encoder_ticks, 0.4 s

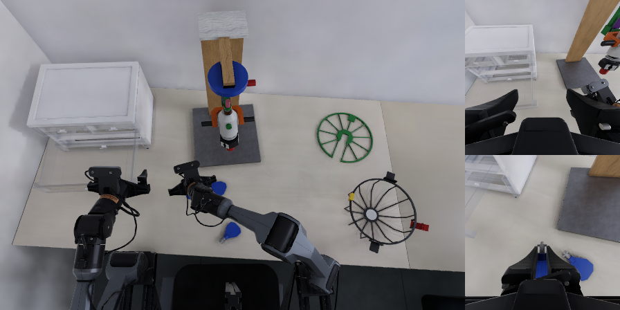R joints 57 122 -91 -31 36 64, 288 150 92, 48 31 -82, 39 -91 -12, 15. L joints -1 43 -42 -2 43 3, 241 301 281, 78 1 -63, 2 -100 1, 90. Camera -6 -3 1088, 37 0 -93, 6 -100 2
2701,3439,1007,1699,2454,2776,15,2037,2535,1568,2020,2535,2081,90

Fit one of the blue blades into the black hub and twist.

2658,3369,1018,1731,2417,2839,0,2037,2535,1568,2020,2535,2081,90
